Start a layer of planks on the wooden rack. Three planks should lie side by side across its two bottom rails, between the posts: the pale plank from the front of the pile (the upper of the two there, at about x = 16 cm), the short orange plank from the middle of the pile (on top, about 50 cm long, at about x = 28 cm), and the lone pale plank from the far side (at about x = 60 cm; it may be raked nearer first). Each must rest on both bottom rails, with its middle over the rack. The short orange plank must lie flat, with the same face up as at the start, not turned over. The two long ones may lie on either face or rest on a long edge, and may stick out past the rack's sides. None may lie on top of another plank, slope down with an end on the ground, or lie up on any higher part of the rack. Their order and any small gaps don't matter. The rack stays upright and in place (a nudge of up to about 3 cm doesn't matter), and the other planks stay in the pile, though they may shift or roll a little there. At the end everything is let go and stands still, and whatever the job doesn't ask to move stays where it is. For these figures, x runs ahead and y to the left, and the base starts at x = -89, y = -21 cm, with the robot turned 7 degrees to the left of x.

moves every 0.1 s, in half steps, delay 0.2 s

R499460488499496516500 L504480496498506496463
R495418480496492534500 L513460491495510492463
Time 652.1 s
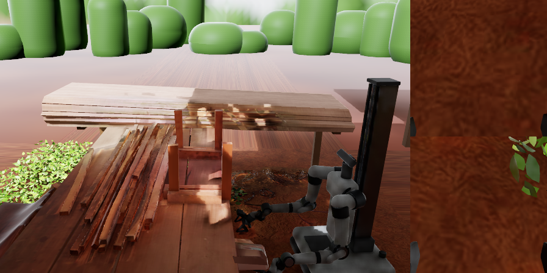C520 R550860779422562509494479597090e673810775 L564865636427566481494522597089e681811654

R500394470493490540500 L515438487491514491477
R510396469496492538500 L519436489491518487500
R518386471495492540500e553520491 L519432487491518487500
R524382471495492540500e551518487 L517428485489518489500
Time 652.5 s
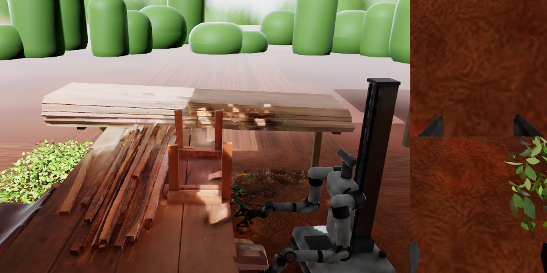C520 R549842773410544502492480598090e678812776 L566856634430569483502526597050e682809649

R534384474496492538500 L519432487491518487500
R540386470494492536500 L521434487491518487500
R546386475494492536500 L519430485489518487500
R550388475496492536500 L519428485489518487500
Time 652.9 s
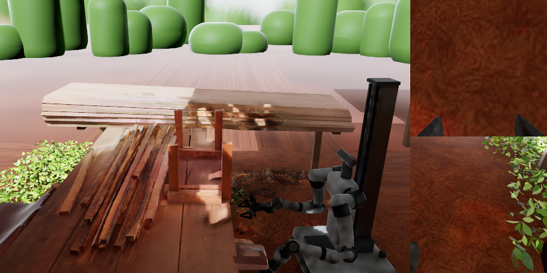C520 R555813764401514493490481598090e689815775 L570840631434574488518531593051e683801636

R539384478498494534500 L517428483489518487500
R527380482498494532500 L519430485491518487500
R505372488502494532500 L519430483489516487500
R489366491506496532500 L519428483489516487500
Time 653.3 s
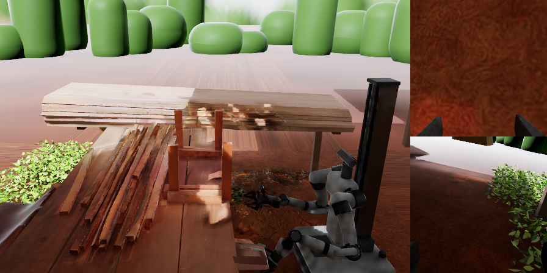C520 R563789759401491487489482598090e693816775 L573825629440579491532535588051e682789624

R480358493508496533500 L517426481489516487500
R483354489508494533500 L519426481489518487500
R491354491510496533500 L519428483489518487500
R497354490508496533500 L519428483489516487500
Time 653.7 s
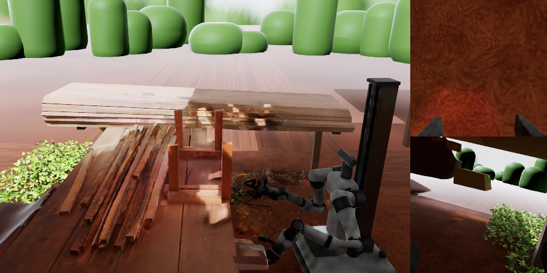C520 R561764756406472482489476596090e685814777 L577811626446584492546537581051e682773615

R505354486508496533500 L519428483489516487500
R511356485508496533500 L521428485489518487500e511390479
R519356483508498535500 L519428487489518489500e515390485
R523356483508498535500 L519424481489516489500
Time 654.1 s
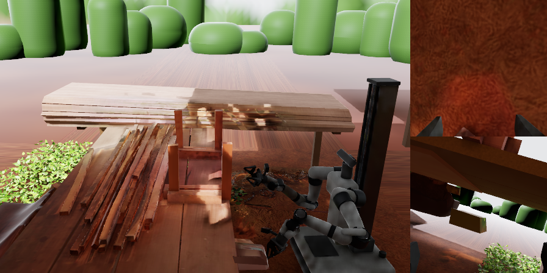C520 R560740753413457477490469595090e674810779 L580798624452587492556538574051e682757610

R531360482508496533500 L519424481489516487500
R537364480508496533500e443454516 L519428481489516487500
R545366479508496533500e447452519 L515426479489516489500
R552368477508496533500 L517424479489516489500
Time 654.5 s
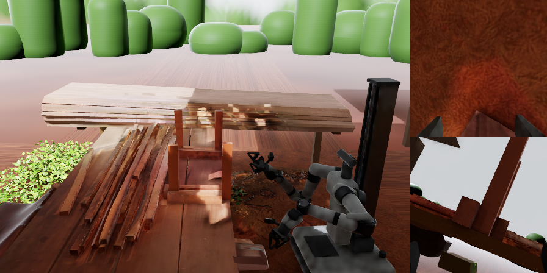C520 R566710748427439471495462592090e661802780 L584782622459591493570536562051e686737609

R558372478506496532500 L517426479489516489500
R564374474506496532500 L517428479489514487500
R572378473508496533500 L517436481491514487500
R580382473508496533500 L517442483491514489500
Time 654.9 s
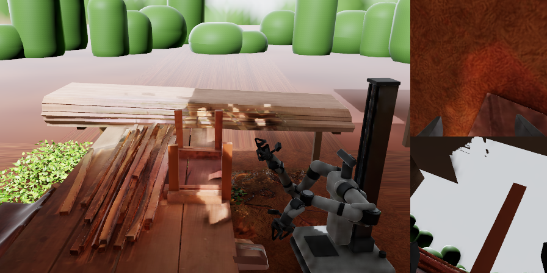C520 R575688743440428466500457590090e652793782 L587768619464593491578535551051e689728610

R580390475506496530500 L515452483492510494500
R576398475506496530500e463440508 L511456485492508495500
R561420482504498524500e473448510 L509464489494506496500
R545440489503498518500 L507470490494504496500
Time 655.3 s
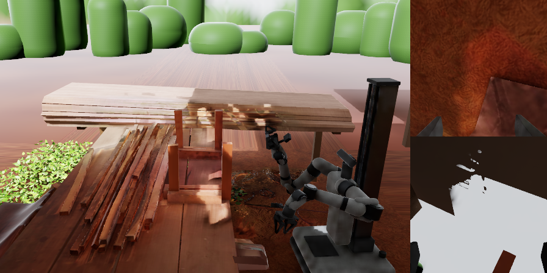C520 R589667736456419460506453588090e644783782 L590758617470595490585532542051e691723611

R516472501501500508500 L503482492
R500490506 L500492496e502492504
R498496506 Le502492504
R498496504
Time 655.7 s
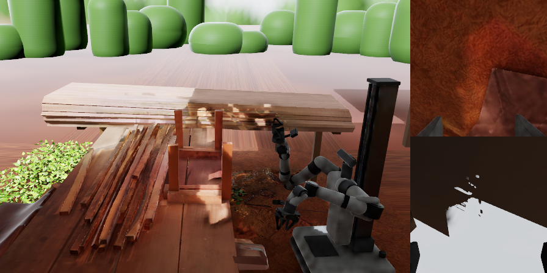C520 R597657734465416457509452587090e640777783 L591753616472595488587530539051e691721611

R498496504 L498496500
R498498504
R500498504
hold
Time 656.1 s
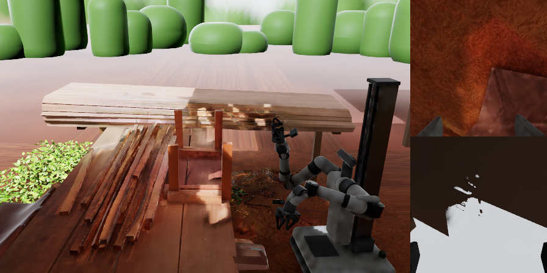C520 R597657734465416457510452587090e640776783 L591753616472595488587531539051e692720612

hold
hold
R500486502e500488500 L500488498e498488500
R500472502e500474500 L500474498e498474500
R502464500e502464498 L498460500e500462498
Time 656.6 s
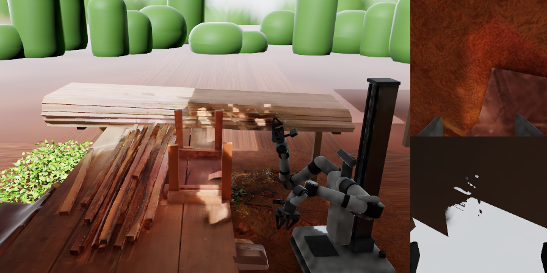C520 R597656734466416458510452587090e640776783 L591753615472595488587531539051e692720612

R502466498e508464497 L498452504e498458494
R498462500e510458497 L500454504e499452490
R498460500e508456497 L504460504e499450492
R502460498e508458497 L502460502e499452490
